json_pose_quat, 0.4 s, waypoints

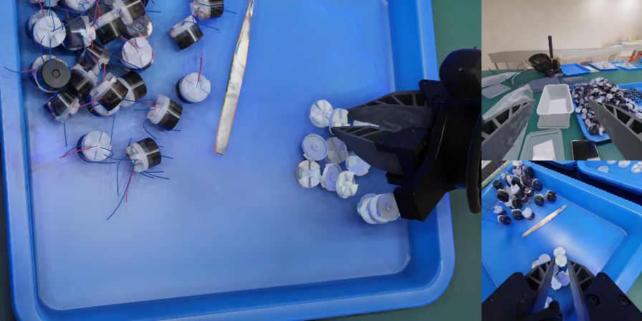R 247 -223 19, 22 43 -88, 66 -73 -19, 18. L 360 208 197, 96 -10 -26, -11 -99 -2, 83. Camera 157 207 726, 8 -43 -90, -3 -90 43
{"right": {"position": [0.247, -0.223, 0.019], "rotation": [0.168, -0.911, -0.330, -0.182], "gripper": 0.018}, "left": {"position": [0.360, 0.208, 0.197], "rotation": [0.026, 0.794, -0.050, 0.606], "gripper": 0.083}}

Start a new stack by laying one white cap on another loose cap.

{"right": {"position": [0.248, -0.221, 0.034], "rotation": [0.085, -0.947, -0.296, -0.092], "gripper": 0.005}}
